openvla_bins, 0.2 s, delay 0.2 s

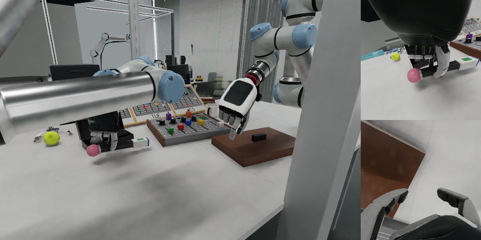R 210 54 736, -11 91 39, -65 23 -72, 48, tips 29 100 208, 31 161 208, 11 102 144, -14 105 142, -31 108 141. L -282 110 788, -2 96 29, -52 -26 81, 29, tips -30 97 212, -32 141 212, -14 98 148, 10 103 143, 26 109 141. Camera 398, 0 -95 -31

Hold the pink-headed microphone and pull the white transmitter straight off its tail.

128 128 128 128 128 128 145 128 128 128 128 128 128 128 128 128 128 128 128 128 128 128 137 129 129 125 134 128 0 128 128 128 128 128 128 128 128 128 128 128 128 128 128 128
